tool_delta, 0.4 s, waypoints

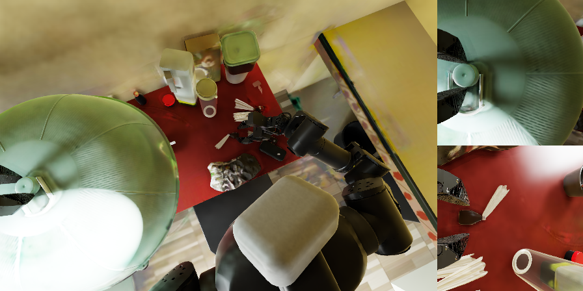R 92 917 236, -61 79 8, 12 -1 99, 44. L -382 412 -4, 3 100 2, 66 0 -75, 37. Camera 958, 0 98 19, 100 0 0

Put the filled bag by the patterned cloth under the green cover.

R491498525500501501496 L500500500500500500463
